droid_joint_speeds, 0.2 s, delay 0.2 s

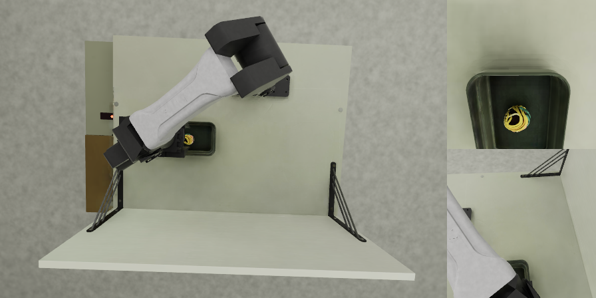R joints -57 101 76 -66 -2 34, 176 -214 85, 1 3 -100, -100 1 -1, 56. Camera 154 -112 717, 8 1 -100, -4 100 1

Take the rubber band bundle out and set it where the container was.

[-0.01, 0.00, 0.00, 0.00, -0.01, 0.00, 0.24]
